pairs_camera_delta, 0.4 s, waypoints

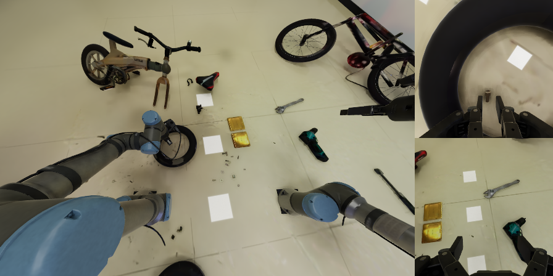R 590 -104 474, -1 -13 99, 100 -1 1, 88. L -274 22 818, -3 37 93, 65 71 -27, 25. Camera 807, 3 -37 -93

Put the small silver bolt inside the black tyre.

R: position x=+0 y=+0 z=+0 | L: position x=+74 y=-9 z=-62 rotation rx=+0.1 ry=+2.4 rz=+6.0 grip=-1
